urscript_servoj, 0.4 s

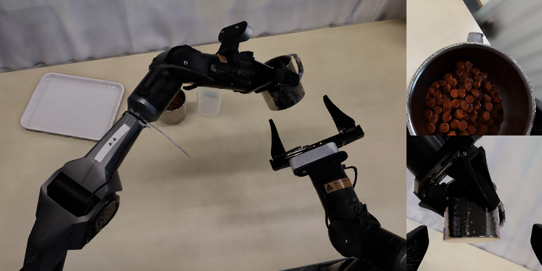R joints 29 56 -9 28 -51 -43, 282 -229 292, 99 14 8, 10 -92 39, 100. L joints -42 133 -135 -47 54 4, 369 -208 288, 10 -87 -48, -57 -44 69, 79. Camera -2 -4 819, 45 -7 -89, -15 -99 0
servoj([0.5116, 0.9760, -0.1579, 0.4949, -0.8939, -0.7430]) # right
rq_move(0) # right
servoj([-0.7401, 2.3239, -2.3587, -0.8279, 0.9402, 0.0700]) # left
rq_move(52) # left

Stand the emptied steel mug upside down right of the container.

servoj([0.5828, 1.1237, -0.1886, 0.5697, -1.0724, -0.8648]) # right
servoj([-0.7325, 2.3027, -2.3747, -0.8463, 0.9386, 0.0634]) # left
rq_move(102) # left
